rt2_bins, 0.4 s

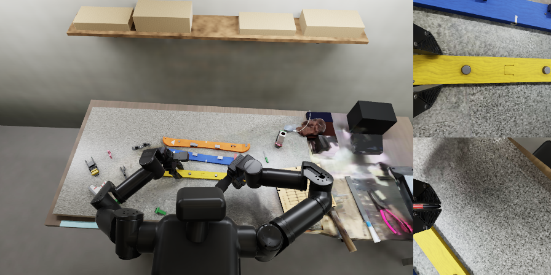R 338 -174 94, 2 -10 -100, 69 72 -6, 6. L 429 138 18, 0 -34 -94, -100 2 -1, 44. Camera -151 -37 1344, 53 2 -85, 5 -100 0

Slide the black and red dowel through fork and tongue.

0 117 152 134 129 127 156 255 128 128 128 128 128 128 255
